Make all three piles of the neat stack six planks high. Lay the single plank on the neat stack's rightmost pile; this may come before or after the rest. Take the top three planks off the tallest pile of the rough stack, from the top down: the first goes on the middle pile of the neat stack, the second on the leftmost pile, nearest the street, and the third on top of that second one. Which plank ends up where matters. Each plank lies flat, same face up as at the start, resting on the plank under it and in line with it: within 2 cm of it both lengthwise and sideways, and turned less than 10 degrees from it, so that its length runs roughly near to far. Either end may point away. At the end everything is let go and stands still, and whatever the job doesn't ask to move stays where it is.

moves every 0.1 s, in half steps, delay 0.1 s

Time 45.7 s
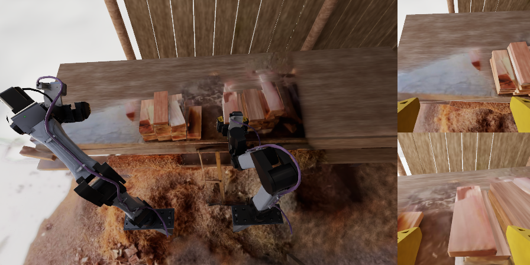C560 R538706389501517599600500499086 L383652366497564577600500504093

hold
hold
hold
hold
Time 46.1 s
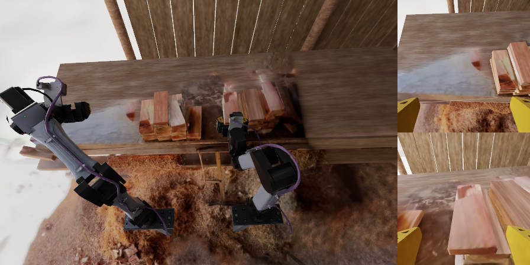C560 R537706389500516599600501500086 L383652366497564577600500504093

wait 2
R503502501
R505506501
R513520506497502499500
R518536511
R514550517497502499500
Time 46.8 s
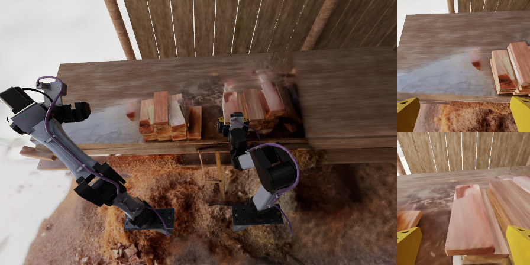C560 R539708390502517599600500498086 L383652366497564577600500504093

R507554524
R499542531
R496522537508500502500
R494492542513500502500
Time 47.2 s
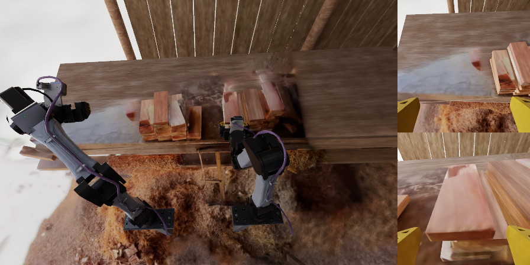C560 R541721391503523597600499497086 L383652366497564577600500504093

R493478543514500504500
R494478534511498503500
R496484525508498502500
R495488519
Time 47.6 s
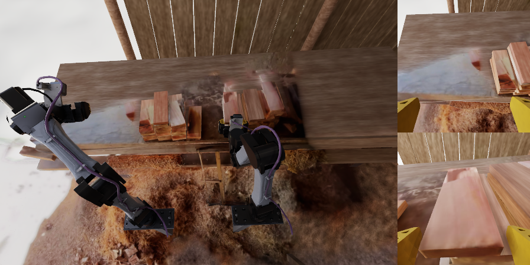C560 R541720395502519598600500497086 L383652366497564577600500504093

R494490517
R494488517
R496488516
R495488515
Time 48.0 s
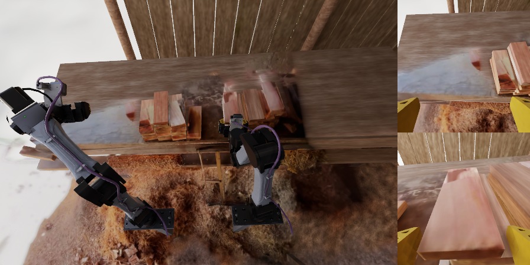C560 R541720396502519598600500498086 L383652366497564577600500504093

R497490511
R499494505
hold
hold
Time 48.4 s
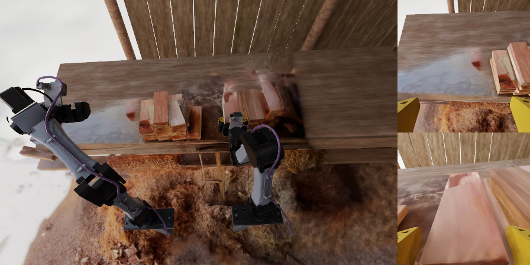C560 R540718397502517599600501498086 L383652366497564577600500504093

hold
R499504503
R500506504
R501506506
R501506506
R500502504
hold
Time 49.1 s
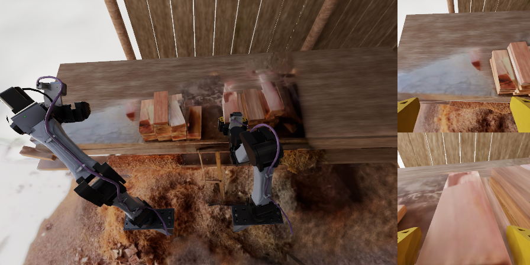C560 R540720398502517598600500498086 L383652366497564577600500504093

hold
hold
R500498500500500500469
R500498500500500500469
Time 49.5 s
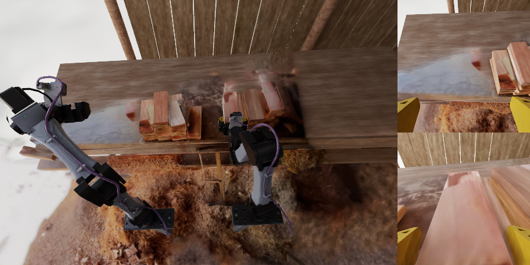C560 R540720398502517599600500498071 L383652366497564577600500504093

R500498500500500500485
R500498500500500500487
R500498500500500500487
R500498500500500500487
R499482498
R499466498
R496432498
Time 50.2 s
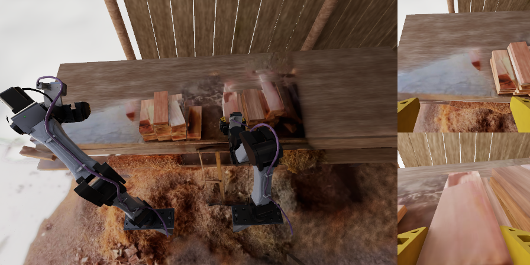C560 R540719398502517598600500498069 L383652366497564577600500504093

R494402497
R460374495
R426358496508500502490
R386376494506500503490
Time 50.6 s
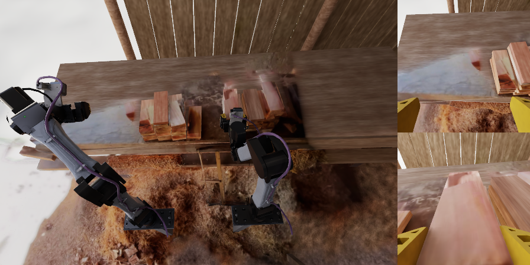C560 R536706398500519598600499500069 L383652366497564577600500504093

R370400487
R373430483499508503490
R379442482499514503490
R381452485501516506490
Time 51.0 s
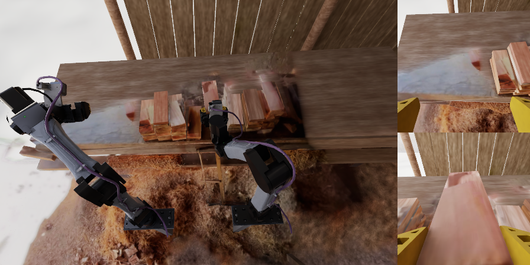C560 R509694396492518598600498509069 L383652366497564577600500504093

R378466489501518506490
R376486488498516504490
R375492487498516504490
R373490488500516504490
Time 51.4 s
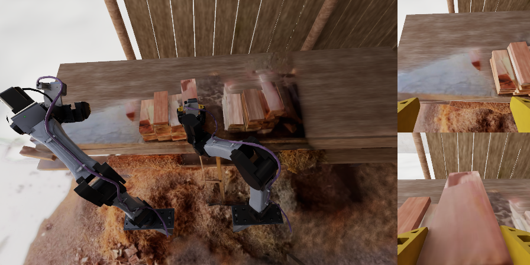C560 R483691395490519598599498510069 L383652366497564577600500504093

R372486486501516506490
R372486486500516504490
R374488485500516504490
R373494483499514503490
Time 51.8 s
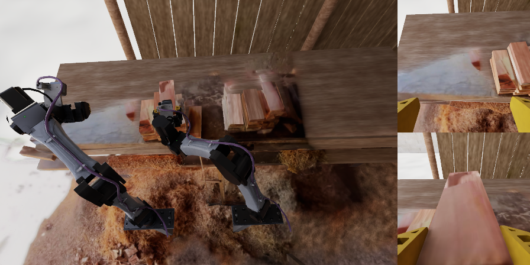C560 R457690393489518598599500511069 L383652366497564577600500504093

R373504483500514500490
R386532482499514498490
R398558483498514497490
R441582485497514495490
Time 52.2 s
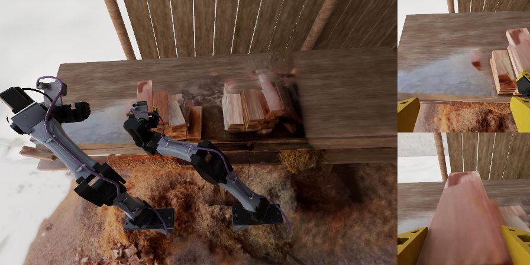C560 R432692392488517598599502512069 L383652366497564577600500504093

R475590489497514495490
R505570493498516497490
R511538496502516503490
R514506496506516506490
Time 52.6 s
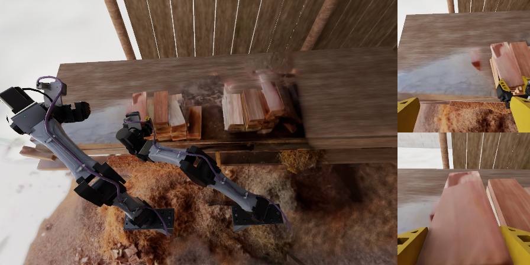C560 R427709390489522597599496513069 L383652366497564577600500504093

R513486499508514509490
R513482499508514509490
R513482499508514509490
R513484499507514508490
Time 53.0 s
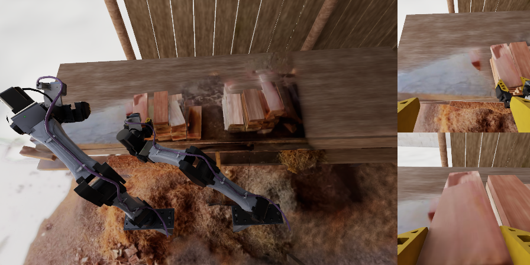C560 R427709390489521597599496512069 L383652366497564577600500504093

R512484497507514508490
R512486500505512509490
R510488501504508507490
R504490500503504505490
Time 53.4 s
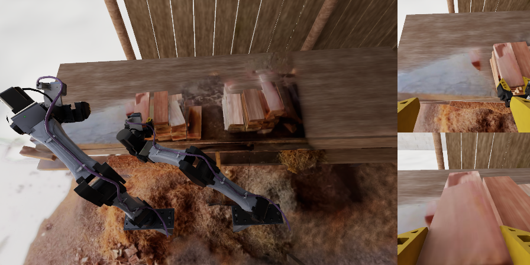C560 R429708390494519598600499507069 L383652366497564577600500504093

R502494499
hold
hold
hold
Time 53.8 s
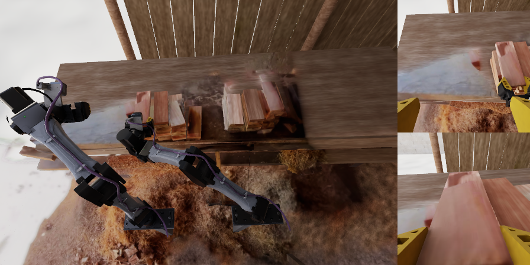C560 R430707391495518598600501505069 L383652366497564577600500504093

hold
hold
hold
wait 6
R497496499
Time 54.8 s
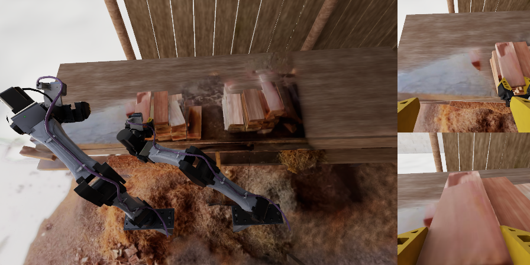C560 R430708390495518598600500505069 L383652366497564577600500504093

R497496499
R497494499
R496498498
R496500498
R495510496
R494518494
R493534492
R493548492503500501490
R494562497
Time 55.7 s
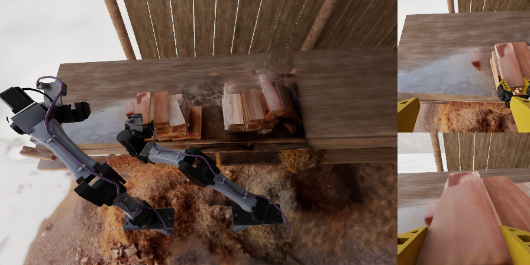C560 R429708389494518598600501506069 L383652366497564577600500504093

R495576499
R500580500
R503578501498502492490
R503560501499502494490
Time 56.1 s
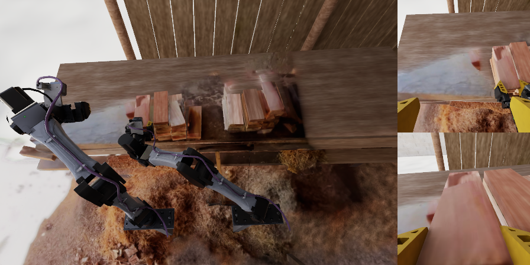C560 R428715389493517598600502507069 L383652366497564577600500504093

R503544501
R503534501
R503532501
R504536502
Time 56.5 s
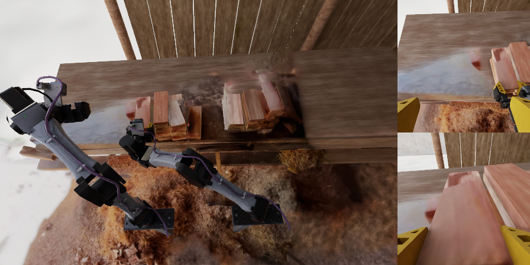C560 R428716389493517598600503507069 L383652366497564577600500504093

R504536500499502494490
R504534500499502494490
R504522500
R503508501
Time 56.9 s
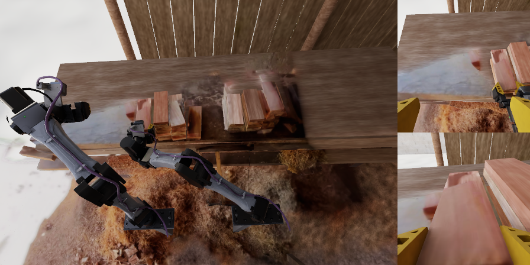C560 R428720389493517598600501506069 L383652366497564577600500504093

R503504501
R503504501
R503504501
R503504501
R503504501
R503504501
R503504501
R503504501
hold
R503504501
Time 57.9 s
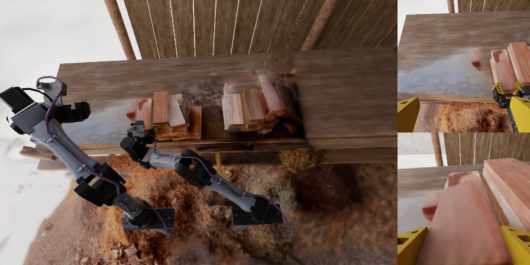C560 R428720389494517598600501506069 L383652366497564577600500504093

R503504501
R503504501
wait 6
R500504500499500498514
R500502500499500498507
hold
R497504499
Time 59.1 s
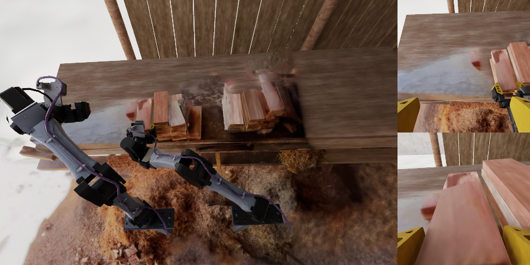C560 R429720389495516599600501505076 L383652366497564577600500504093

R497504499
R497504499
R497504499
R497488499
R497472499
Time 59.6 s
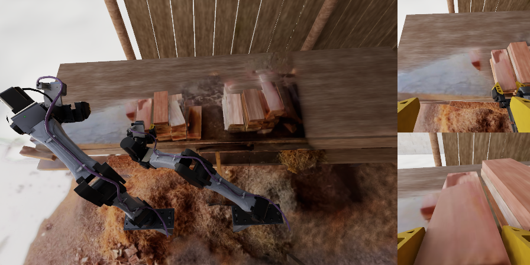C560 R429720389495517598600500505076 L383652366497564577600500504093

R497444499
R497416499
R497386499
R497360499502498508500
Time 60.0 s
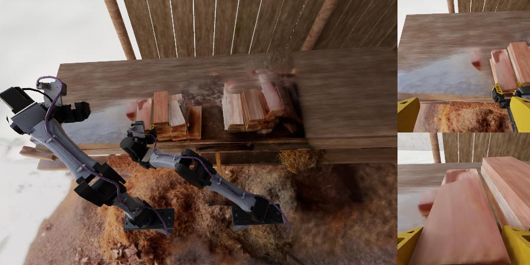C560 R429722389496520598600495505076 L383652366497564577600500504093

R503334501504498511500
R510316501507498517500
R532322500508500518500
R552342498508500518500
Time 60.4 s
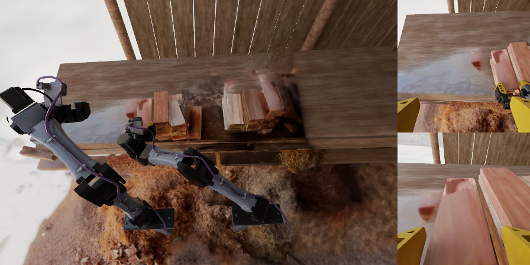C560 R430708388496520598600495505076 L383652366497564577600500504093

R582378499505500513500
R600404505505500513500
R619418510506500515500
R625420509508498518500
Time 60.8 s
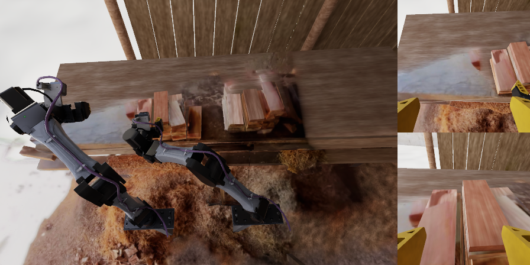C560 R446703387499522597600491503076 L383652366497564577600500504093

R636422507512496521500
R641426504514494524500
R645432507515494526500
R645436507517494525500
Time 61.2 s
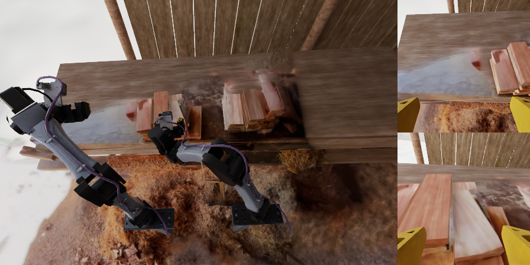C560 R473704387503524597599489500076 L383652366497564577600500504093

R641438509518494524500
R640442507517492522500
R639444510519492521500
R639444510519490521500
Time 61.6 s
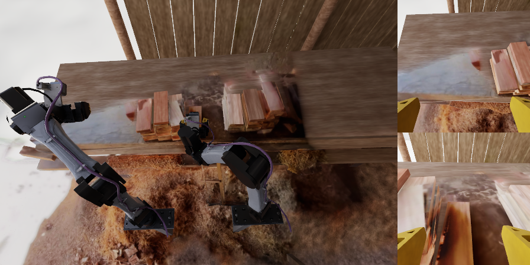C560 R502707388506526596600491496076 L383652366497564577600500504093

R635448510520490519500
R631452508522488518500
R618462508522486515500
R608472507523484512500
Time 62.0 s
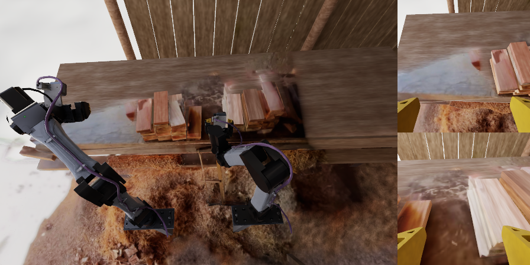C560 R530711389511527596599494490076 L383652366497564577600500504093

R578472508525480511500
R556472509527478510500
R525470511527478507500
R509474508524480505500
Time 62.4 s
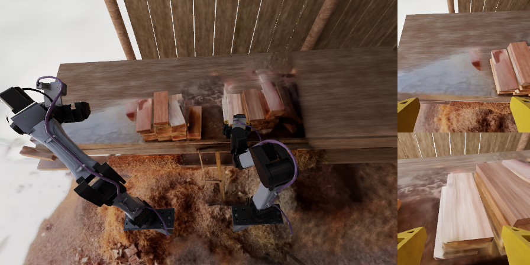C560 R547716389510526596600498490076 L383652366497564577600500504093

R492464507523482503500
R487452505523484503500
R484450504521488504500
R488456503518490503500
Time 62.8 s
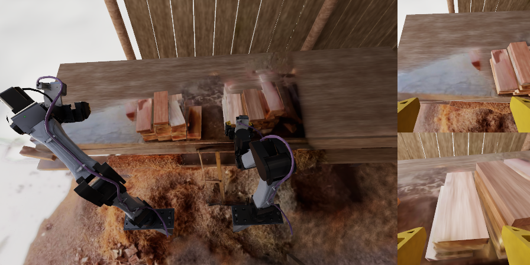C560 R547717390506524597600499494076 L383652366497564577600500504093

R489458502517490502500
R489460502517490502500
R492462502515492503500
R495466503513496502500
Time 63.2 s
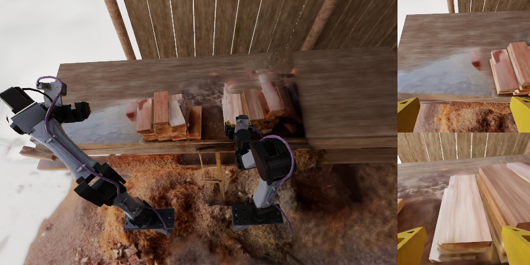C560 R546715390503521598600499498076 L383652366497564577600500504093

R498474501510498501500
R500480500507500500500
R500484500
R501490502
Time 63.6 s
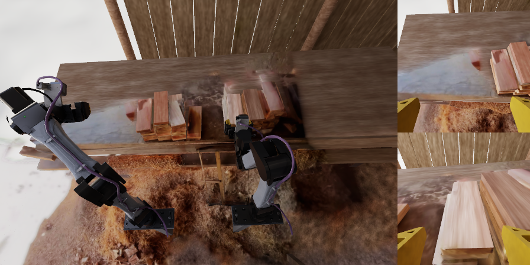C560 R545712390501517598600500499076 L383652366497564577600500504093

R503496501
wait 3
R503506501
R504510502
R507526505
R507542508
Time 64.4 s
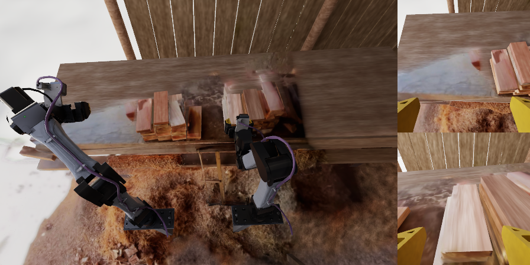C560 R546711390502515599600500498076 L383652366497564577600500504093

R505562509
R500568512
R497552515
R496538521
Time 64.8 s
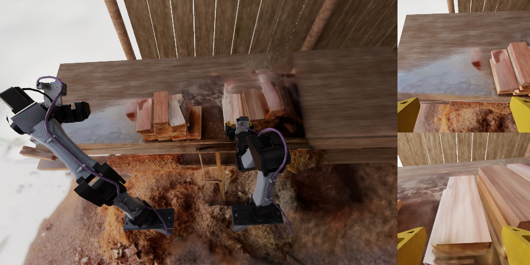C560 R547721391503519598600499497076 L383652366497564577600500504093

R492520530504500502500
R490512535504502502500
R488514532501504502500
R488520528498506501500
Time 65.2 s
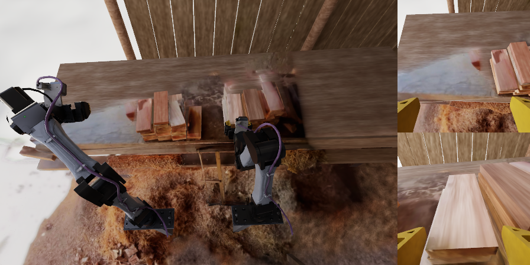C560 R547721395503515599600500497076 L383652366497564577600500504093

R490524522496508500500
R494524517496508500500
R495528512493506500500
R500532507491506501500
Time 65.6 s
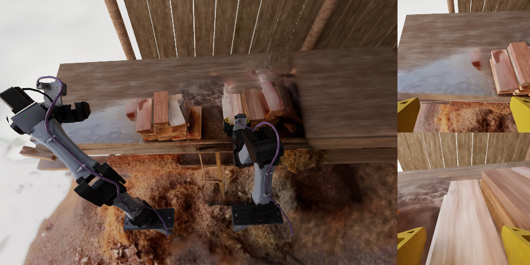C560 R546719397504513599600501496076 L383652366497564577600500504093

R499534505491506501500
R499534505491506501500
R499532505491506501500
R499528503491504501500
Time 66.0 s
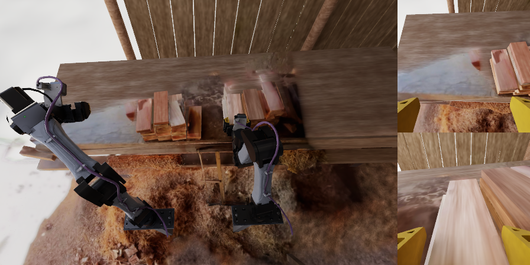C560 R546721398505514599600500495076 L383652366497564577600500504093

R500520500494502501500
R500512500
R500508500
hold
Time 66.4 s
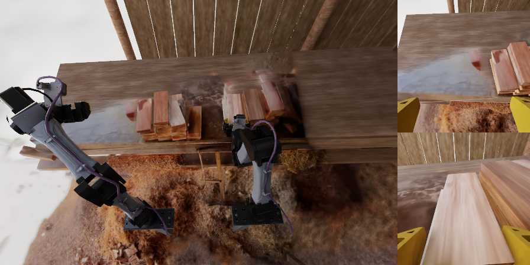C560 R546724398506517598600500494076 L383652366497564577600500504093

hold
hold
R498498501500500500479
R498498501500500500479
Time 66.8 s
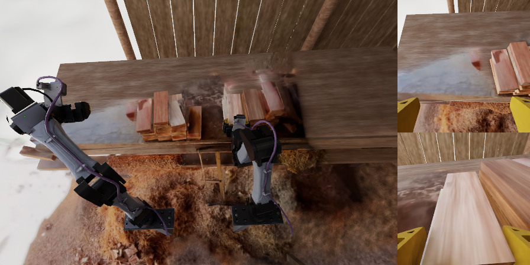C560 R546724398506517598600500493070 L383652366497564577600500504093

R498498501500500500486
R498500501500500500486
R498500501500500500486
R500482500
R500464500
R496430498
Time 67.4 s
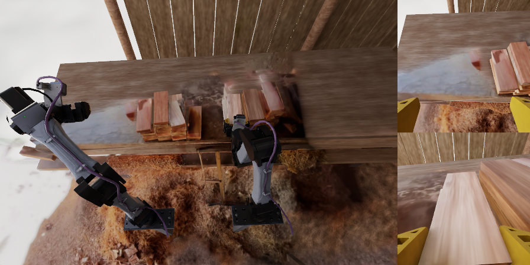C560 R546723398507518598600500493070 L383652366497564577600500504093

R494396497
R458366494504498500490
R427348493510498501490
R390356494511498503490
